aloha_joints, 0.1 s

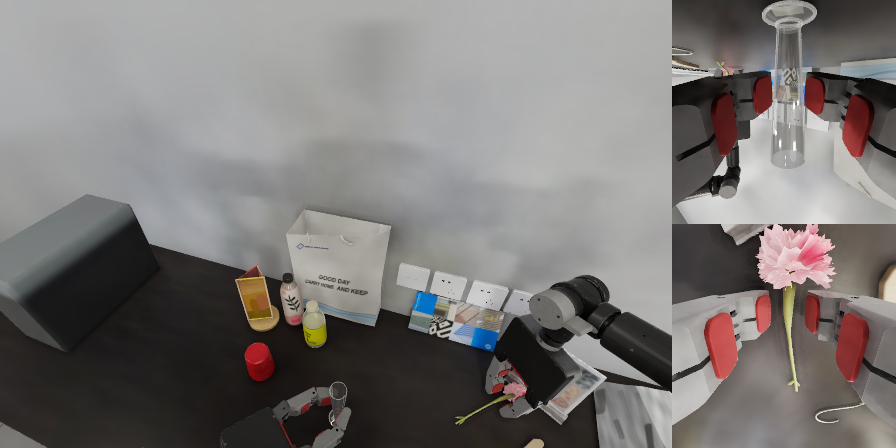R joints -58 78 -129 59 32 -79 -81, 439 -419 18, -1 6 -100, -97 -25 0, 41. L joints -97 -105 81 -27 -101 52 -28, 405 -11 68, 56 -80 -22, 82 57 3, 29. Torso joints 178. Base. Camera 73 0 874, 79 0 -62, 0 -100 0
[-1.693, -1.833, 1.421, -0.474, -1.770, 0.899, -0.481, 0.28, -1.012, 1.360, -2.255, 1.033, 0.559, -1.385, -1.413, 0.39, 0.178, 0.000, 0.000, 0.000]

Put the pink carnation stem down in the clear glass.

[-1.693, -1.833, 1.421, -0.474, -1.770, 0.899, -0.481, 0.27, -1.011, 1.356, -2.253, 1.032, 0.563, -1.384, -1.422, 0.07, 0.178, 0.000, 0.000, 0.000]
